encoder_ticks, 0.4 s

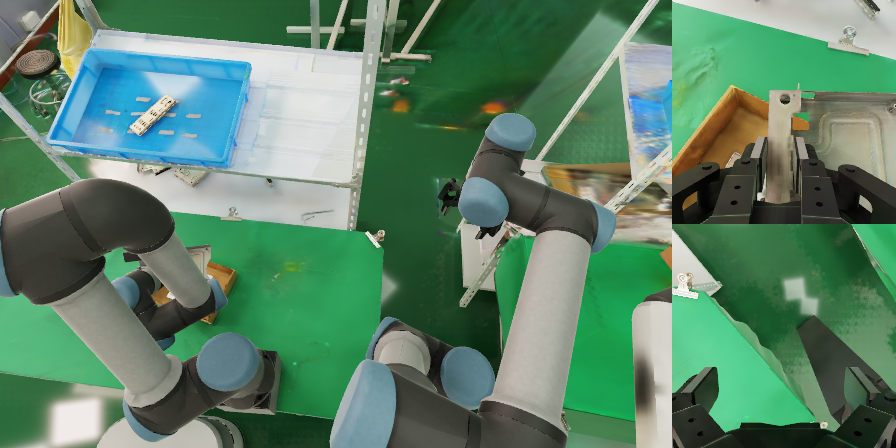R joints -203 -118 117 -88 -91 18, 319 -245 557, -2 -1 -100, -66 -75 3, 85. L joints -145 -61 155 -219 -109 17, 291 520 269, 63 4 -78, 17 -98 9, 18. Camera -158 37 1311, 51 1 -86, 6 -100 3
-260,709,3377,1042,1012,2257,85,401,1357,3811,-442,805,2246,18

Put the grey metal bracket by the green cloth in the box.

-260,709,3377,1042,1012,2257,85,423,1386,3769,-374,781,2365,0
